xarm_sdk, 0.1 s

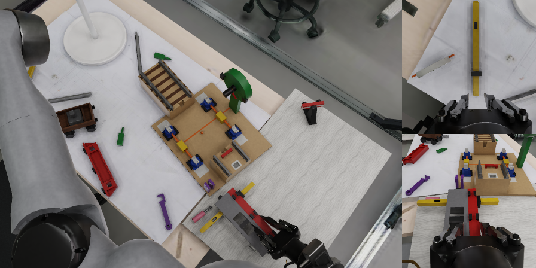R 294 13 53, 11 76 -64, 99 -15 0, 30. L 160 817 56, -4 -2 -100, 53 -85 0, 28. Camera 91 35 1016, 29 24 -93, 64 -77 0
right.set_servo_cartesian([294.3, 13.0, 53.3, 179.8, -50.2, 81.7])
right.set_gripper_position(286)
left.set_servo_cartesian([160.2, 817.3, 55.9, -180.0, 2.4, 32.3])
left.set_gripper_position(272)

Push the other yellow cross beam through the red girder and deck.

right.set_servo_cartesian([294.3, 13.0, 53.2, 179.8, -50.3, 81.7])
right.set_gripper_position(184)
left.set_servo_cartesian([160.6, 816.7, 40.1, -180.1, 2.4, 32.3])
left.set_gripper_position(273)
